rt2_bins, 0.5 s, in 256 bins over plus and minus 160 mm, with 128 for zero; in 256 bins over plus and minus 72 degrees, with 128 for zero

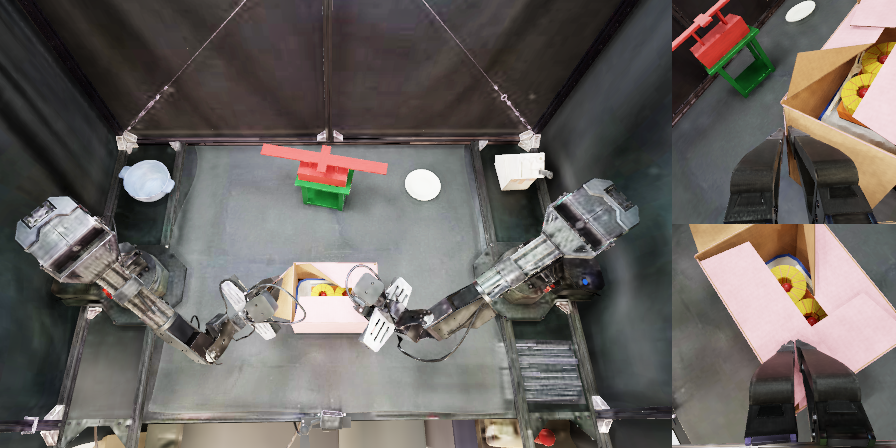R -92 -57 135, 35 57 -74, 85 -53 -1, 0. L -32 119 137, 74 -54 -39, -67 -63 -40, 2. Camera -308 4 1033, 42 -2 -91, -2 -100 1

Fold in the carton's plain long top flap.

0 128 128 127 128 128 128 255 128 128 128 128 128 128 207
